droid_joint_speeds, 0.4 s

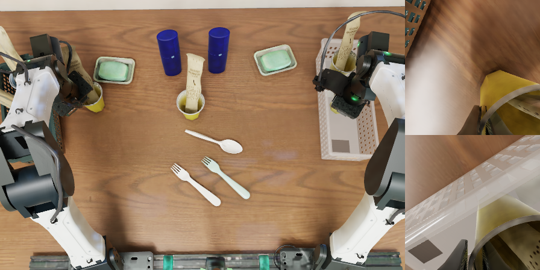R joints -10 117 87 -55 2 -67, 391 -343 75, 8 -6 -99, 81 -57 10, 13. L joints 13 118 88 -49 1 -31, 420 355 71, 19 4 -98, 70 -71 11, 6. Camera 41 30 900, 32 0 -95, -2 -100 0

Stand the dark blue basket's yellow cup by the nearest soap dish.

[0.00, -0.01, 0.00, 0.00, 0.00, 0.01, 0.88, 0.00, 0.00, 0.00, 0.00, 0.00, 0.00, 1.00]
